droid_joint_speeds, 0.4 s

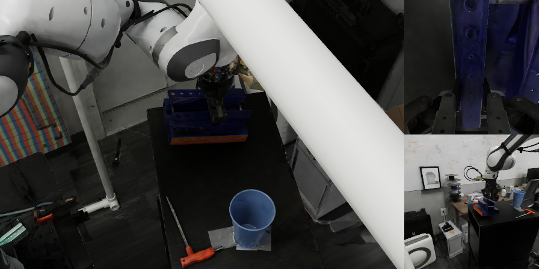R joints 14 18 -4 -116 1 134 -154, 586 106 93, 0 -1 -100, 28 96 -1, 27. Camera 244 -507 1035, 26 51 -82, 89 -45 0

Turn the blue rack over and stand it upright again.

[-0.08, 0.03, 0.08, -0.01, -0.04, 0.04, 0.03, 1.00]
